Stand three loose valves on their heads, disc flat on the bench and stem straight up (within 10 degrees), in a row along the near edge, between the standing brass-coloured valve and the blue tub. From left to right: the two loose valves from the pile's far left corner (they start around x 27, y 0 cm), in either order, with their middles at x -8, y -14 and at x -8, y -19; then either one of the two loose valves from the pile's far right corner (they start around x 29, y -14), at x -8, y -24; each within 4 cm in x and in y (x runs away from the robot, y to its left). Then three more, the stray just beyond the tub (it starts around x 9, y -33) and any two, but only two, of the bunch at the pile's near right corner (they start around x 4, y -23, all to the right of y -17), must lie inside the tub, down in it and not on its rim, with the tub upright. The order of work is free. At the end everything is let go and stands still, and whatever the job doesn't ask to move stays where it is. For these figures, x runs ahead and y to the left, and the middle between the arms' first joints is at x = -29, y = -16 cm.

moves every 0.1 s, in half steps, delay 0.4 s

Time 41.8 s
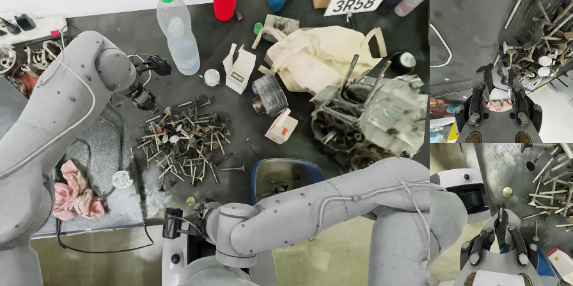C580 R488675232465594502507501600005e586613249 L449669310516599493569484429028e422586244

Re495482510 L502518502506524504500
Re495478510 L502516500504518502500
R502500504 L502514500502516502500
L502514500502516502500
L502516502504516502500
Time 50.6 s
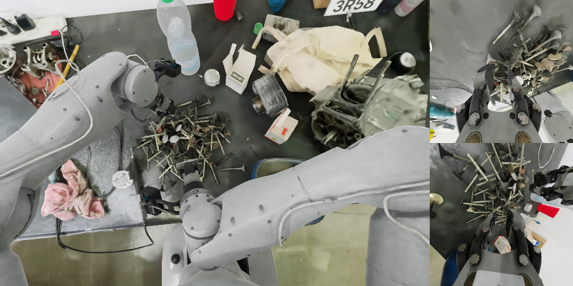C580 R478659268473578556488439578024e560577258 L465669307516599507590489457024e415584242

R488492527523496494500e451470484 L525488488490482505490
R491494517514496495500e461470485 L515490493494488504490
R495492516512496495500 L512490495494490502490
R495492516512498497500 L512490495494490502490
R495494514512498497500 L512490495494492502490
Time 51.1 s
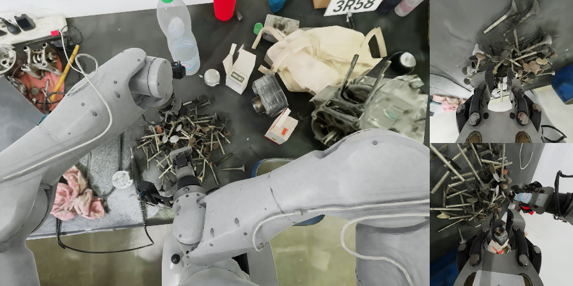C580 R474656276475565571481424562024e548569256 L471667303510599498597490476024e421584244

R495494510512498497500 L510492495494492504490e520484504
R495494510510498497500e475486488 L510492497496490504490e520482504
R495494510510496495500 L506492500498492504490
R495492512510496497500 L506492498496492502490
R497496508506498498500 L504494498
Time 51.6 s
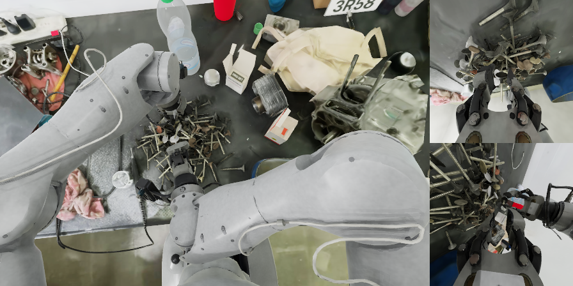C580 R473654280475557578477418552024e541565253 L474665300509599491599490487024e426583245

hold
hold
hold
hold
hold
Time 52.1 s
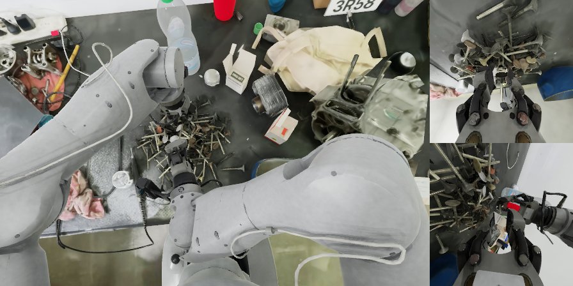C580 R472653282474553581474416547024e537564251 L476664300507599490599492492024e429581246

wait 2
R499512514494506498500
R498522526490510495500
R497524532492508499500
R502522530
R506518521
R505512512 Le506486500
R502506504498500500476 Le506486500
R502504502498500500476 L496500504
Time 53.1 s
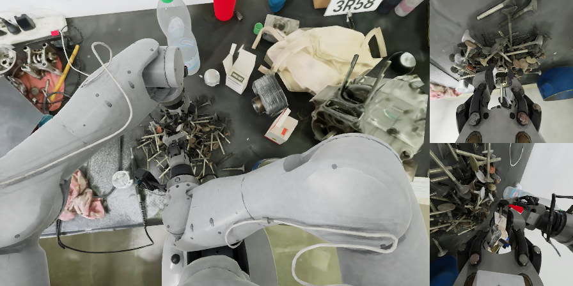C580 R472657288479557580475418551024e538566252 L476664300507599490599492492024e429581246

R500502498500500500487
hold
hold
hold
L500500500500500500522
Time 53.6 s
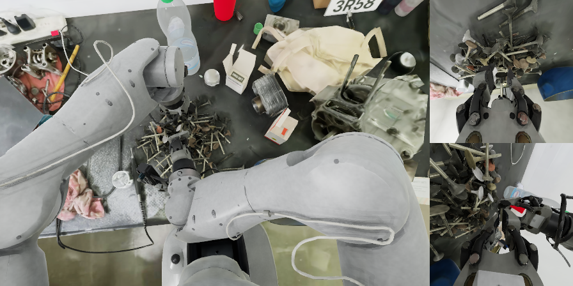C580 R472658290479557580475418552005e539568253 L476664300507599490599492492024e430580246

L500500500500500500522
L500500500502500500519
hold
hold
hold
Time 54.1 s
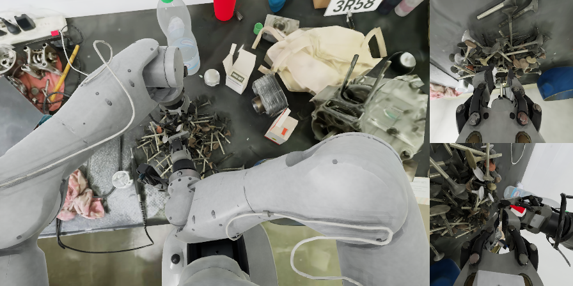C580 R472658289479557580475418552004e539568253 L476664300507599489599492492033e430580246

hold
R500488476494500502497 L499474512502504500490
R502476454490500501497 L498446524504508500490
R514472449480500504497 L496462524512520499493
R528478456469500508497 L497494516516530497500
